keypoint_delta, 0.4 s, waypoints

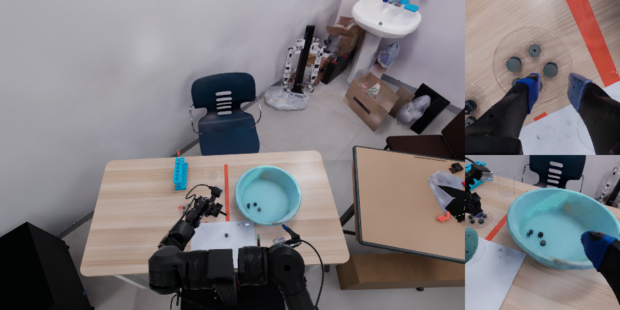R 129 1013 325, -32 18 93, 93 -12 34, 94. L -108 1194 492, 16 94 30, 88 -1 -47, 24. Camera 1238, -2 83 56, 100 2 0

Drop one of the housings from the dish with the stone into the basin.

L500525502503500500495499505
